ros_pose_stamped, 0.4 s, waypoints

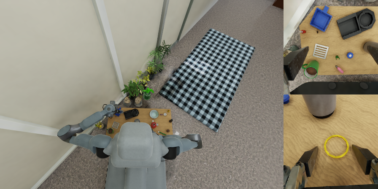R 221 -81 72, 50 50 -71, 71 -70 0, 65. L 344 230 330, 20 -4 -98, 2 -100 4, 101. Camera -4 -20 1557, 42 -1 -91, 2 -100 2
right_pose: {position: {x: 0.2211, y: -0.0807, z: 0.0722}, orientation: {x: -0.852, y: -0.357, z: -0.353, w: 0.147}}
right_gripper: {position: 0.0652}
left_pose: {position: {x: 0.3436, y: 0.2297, z: 0.3301}, orientation: {x: 0.995, y: 0.011, z: 0.098, w: 0.021}}
left_gripper: {position: 0.1014}

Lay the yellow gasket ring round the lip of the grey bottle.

right_pose: {position: {x: 0.2249, y: -0.0811, z: 0.0704}, orientation: {x: -0.854, y: -0.354, z: -0.354, w: 0.145}}
right_gripper: {position: 0.0579}
